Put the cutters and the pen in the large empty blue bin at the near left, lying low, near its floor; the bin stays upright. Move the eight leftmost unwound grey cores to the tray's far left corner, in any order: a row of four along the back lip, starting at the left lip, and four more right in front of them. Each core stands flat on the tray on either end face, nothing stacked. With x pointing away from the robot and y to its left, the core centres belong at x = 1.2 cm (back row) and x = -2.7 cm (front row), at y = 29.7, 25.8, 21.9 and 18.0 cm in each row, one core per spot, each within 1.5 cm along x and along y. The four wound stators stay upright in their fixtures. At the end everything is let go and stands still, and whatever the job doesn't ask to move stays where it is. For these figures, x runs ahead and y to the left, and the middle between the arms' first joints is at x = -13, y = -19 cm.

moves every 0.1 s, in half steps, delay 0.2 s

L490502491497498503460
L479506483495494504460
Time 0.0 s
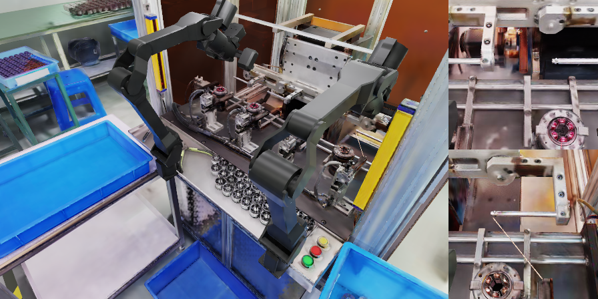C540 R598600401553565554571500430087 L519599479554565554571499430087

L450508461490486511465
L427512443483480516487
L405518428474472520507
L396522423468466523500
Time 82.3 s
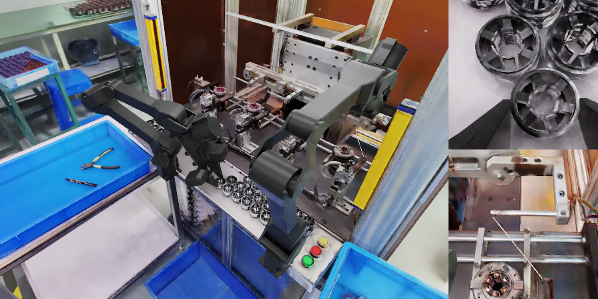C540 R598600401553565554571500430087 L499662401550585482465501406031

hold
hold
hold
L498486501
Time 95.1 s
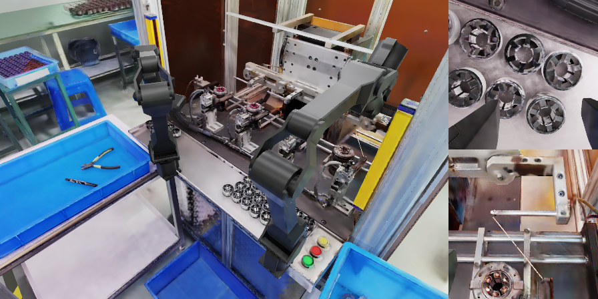C540 R598600401553565554571500430087 L449642466510597523591501458043

hold
hold
hold
hold
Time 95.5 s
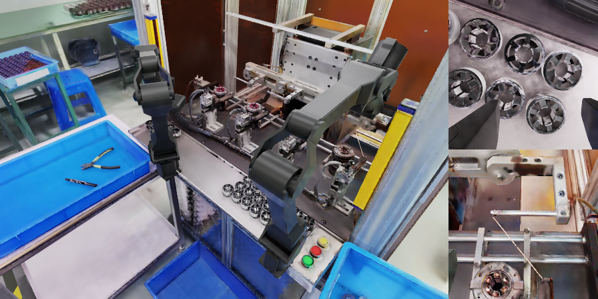C540 R598600401553565554571500430087 L449642466510597523591501458043

hold
hold
hold
hold
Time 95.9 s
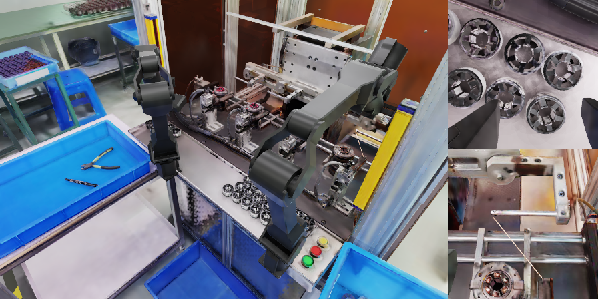C540 R598600401553565554571500430087 L449642466510597523591501458043

hold
hold
hold
hold
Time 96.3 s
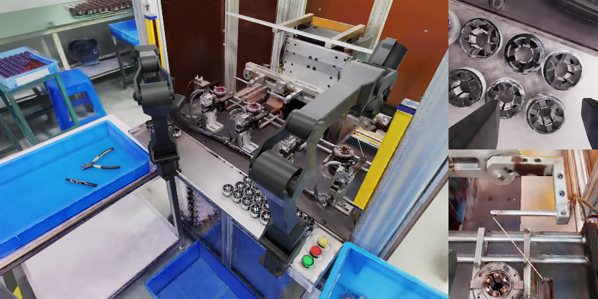C540 R598600401553565554571500430087 L449642466510597523591501458043

done
